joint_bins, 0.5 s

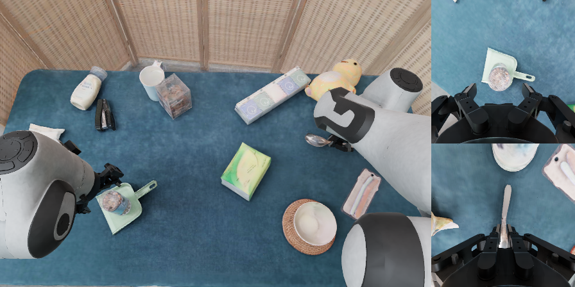R joints 7 32 -19 -113 19 141 16, 597 -366 51, -1 4 -100, -100 -8 0, 12. L joints 2 -23 1 -163 0 140 -90, 354 271 163, 1 0 -100, 75 -66 1, 84. Camera 246 -8 838, 37 1 -93, 7 -100 1

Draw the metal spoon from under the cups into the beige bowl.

157 96 104 116 88 91 207 0 128 128 128 128 128 128 128 254
